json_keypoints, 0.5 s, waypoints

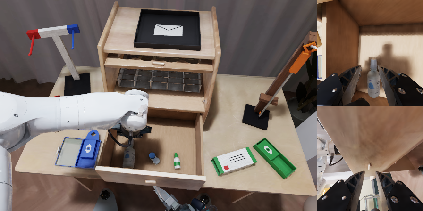R 228 -25 94, 71 68 -17, -12 -12 -99, 27. L 422 95 96, 14 20 -97, 2 -98 -20, 43. Camera 83 -40 821, 56 3 -83, 5 -100 0
{"right": {"points": [142.7, -106.0, 115.0, 231.3, -21.7, 117.9, 225.5, -27.4, 71.1]}, "left": {"points": [405.9, 71.2, 212.9, 423.0, 64.2, 90.2, 421.5, 125.7, 102.5]}}

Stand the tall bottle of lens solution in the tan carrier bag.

{"right": {"points": [142.6, -105.9, 115.1, 231.3, -21.6, 118.1, 225.4, -27.3, 70.8]}, "left": {"points": [405.6, 69.1, 159.3, 422.9, 63.4, 36.6, 421.5, 124.3, 49.4]}}
